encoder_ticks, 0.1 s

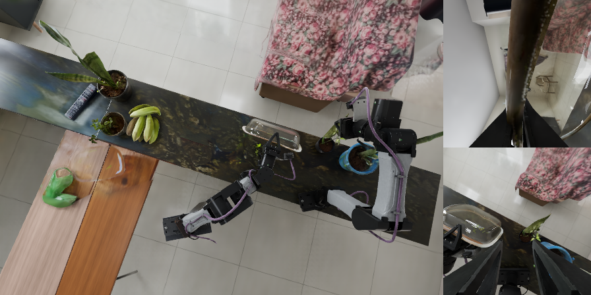R joints -13 76 90 -79 -7 -10, 275 -353 304, 43 3 -90, -2 -100 -4, 45. L joints -67 129 58 78 -38 97, 297 -139 168, 87 -49 10, 11 -1 -99, 7. Camera 145 124 1134, 15 -3 -99, -19 -98 0
1901,2910,3070,1144,1968,1932,45,1281,3515,2707,2935,1616,3150,7

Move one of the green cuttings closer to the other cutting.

1900,2909,3068,1149,1968,1930,45,1281,3513,2707,2958,1616,3152,0
